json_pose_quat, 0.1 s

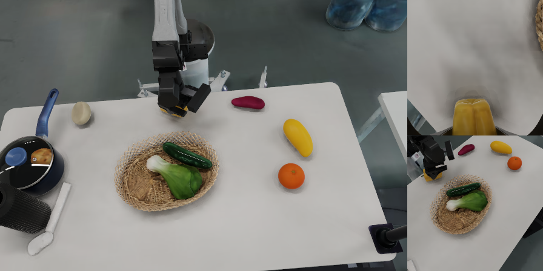R 262 -30 31, 8 14 -99, 82 -57 -2, 53. Camera 826 75 879, -46 -1 -89, 5 100 -4
{"arm": {"position": [0.262, -0.030, 0.031], "rotation": [0.044, -0.883, -0.463, -0.066], "gripper": 0.053}}

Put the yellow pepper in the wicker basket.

{"arm": {"position": [0.272, -0.033, 0.054], "rotation": [0.044, -0.883, -0.463, -0.065], "gripper": 0.039}}
